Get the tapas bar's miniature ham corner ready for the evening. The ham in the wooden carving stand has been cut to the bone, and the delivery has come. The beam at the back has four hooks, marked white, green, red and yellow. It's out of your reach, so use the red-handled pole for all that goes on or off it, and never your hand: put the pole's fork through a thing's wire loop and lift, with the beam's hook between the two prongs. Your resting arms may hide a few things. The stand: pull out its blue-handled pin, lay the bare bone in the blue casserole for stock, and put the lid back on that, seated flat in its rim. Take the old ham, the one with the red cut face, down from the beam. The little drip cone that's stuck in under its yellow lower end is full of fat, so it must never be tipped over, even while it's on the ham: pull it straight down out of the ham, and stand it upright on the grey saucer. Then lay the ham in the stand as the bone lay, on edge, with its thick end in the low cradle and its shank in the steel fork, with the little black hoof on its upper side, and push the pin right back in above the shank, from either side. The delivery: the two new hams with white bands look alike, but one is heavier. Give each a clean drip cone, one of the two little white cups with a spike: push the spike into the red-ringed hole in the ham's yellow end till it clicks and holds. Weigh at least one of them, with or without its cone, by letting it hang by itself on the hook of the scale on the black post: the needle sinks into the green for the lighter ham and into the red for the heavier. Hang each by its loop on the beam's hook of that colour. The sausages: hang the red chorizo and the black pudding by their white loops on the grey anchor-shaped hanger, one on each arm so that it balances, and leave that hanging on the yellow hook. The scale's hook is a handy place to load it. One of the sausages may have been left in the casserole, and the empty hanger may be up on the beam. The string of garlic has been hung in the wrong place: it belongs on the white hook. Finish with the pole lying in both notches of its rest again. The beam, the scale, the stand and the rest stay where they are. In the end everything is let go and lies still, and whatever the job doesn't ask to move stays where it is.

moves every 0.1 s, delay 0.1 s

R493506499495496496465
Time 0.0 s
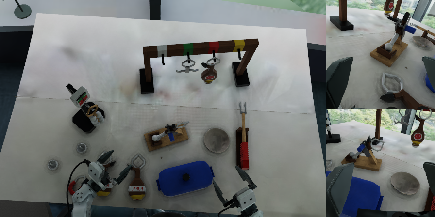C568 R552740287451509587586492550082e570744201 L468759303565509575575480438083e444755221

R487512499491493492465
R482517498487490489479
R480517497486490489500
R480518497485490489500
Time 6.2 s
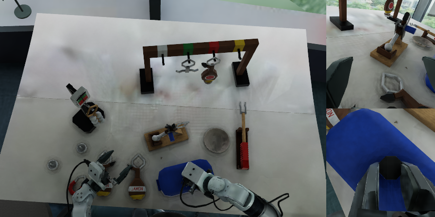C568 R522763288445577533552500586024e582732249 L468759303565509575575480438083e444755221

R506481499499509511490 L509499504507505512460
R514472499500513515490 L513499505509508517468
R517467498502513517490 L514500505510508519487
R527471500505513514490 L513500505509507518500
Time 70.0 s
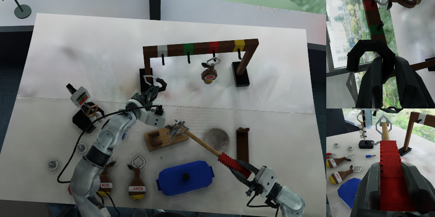C568 R553715288420516558558498581022e586734227 L500714349558532575479595475013e450711274

R510500496 L508472510524506504490
R506502499 L508477506523506505490
R505503500497501501490 L511479503523508506490
R505503501497502501490 L514485499522509507490
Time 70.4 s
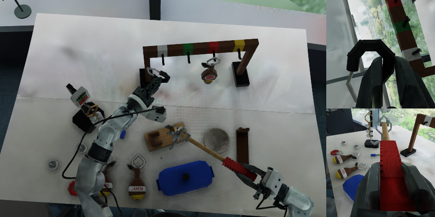C568 R555714286417516554554497584022e587732226 L502706352562513578474596505013e453711276

R505503501497502501490 L515488497522509508490
R503502500 L516493494521510509490
R502501500 L518497492520511510490
L518503489518512511490
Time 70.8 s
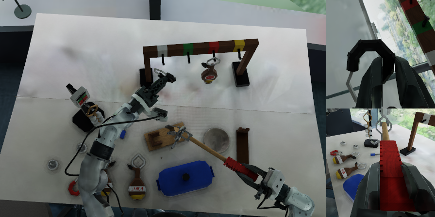C568 R556714286418516555555499583022e587732226 L507703352570499572468589532013e455711277

L518508487517513512490
L518514485516513513490
L519519484515514514490
L517525482513515515490
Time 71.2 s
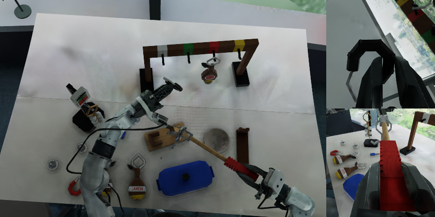C568 R556714286418516555555500583022e587732226 L512707347580495560464576554013e456712277

L515532482511515516490
L513536482509514516490
L512539482508513516490
L509527487506509511490
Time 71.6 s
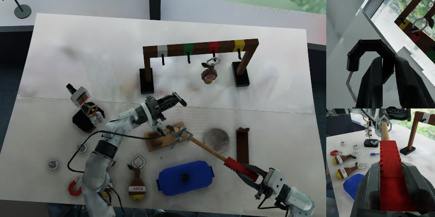C568 R556714286418516555555500583022e587732226 L516718341589504545462560570013e457713278

L513526486505510513490
L516527486506510515490
L513522488504508512490
L511517490504506511490
